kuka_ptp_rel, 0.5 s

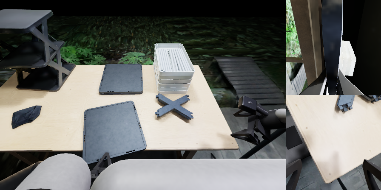R joints -39 107 -71 -127 30 -3 -24, 344 -292 130, 35 45 -82, 88 -45 13, 90. L joints 43 79 -41 -137 133 -47 -63, 271 194 15, 100 -2 -2, 2 2 100, 11. Torso joints 621. Base. Camera 61 61 581, 69 -1 -72, 0 -100 1

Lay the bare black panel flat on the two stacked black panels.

R: PTP_REL {A1 0.81, A2 -0.94, A3 0.00, A4 0.47, A5 -0.28, A6 -0.09, A7 0.57}
R: GRIP(89.9)
L: PTP_REL {A1 7.43, A2 8.35, A3 8.48, A4 -11.65, A5 1.35, A6 -3.91, A7 2.52}
L: GRIP(0.0)
SET_torso({t1 9.4})
